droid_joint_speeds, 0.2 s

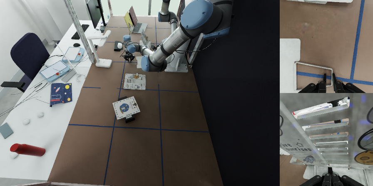R joints 1 -62 87 -41 48 69, 313 -11 18, 68 36 -64, 25 -93 -27, 0. L joints -34 -153 -54 -104 -114 -163, 538 -6 13, -1 0 -100, 99 11 -1, 19. Camera 375 1096 1008, 2 -55 -84, -100 -3 0

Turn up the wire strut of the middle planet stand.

[0.00, 0.00, 0.00, 0.00, 0.00, 0.00, 1.00, -0.06, -0.01, -0.07, 0.13, -0.15, 0.06, 0.79]
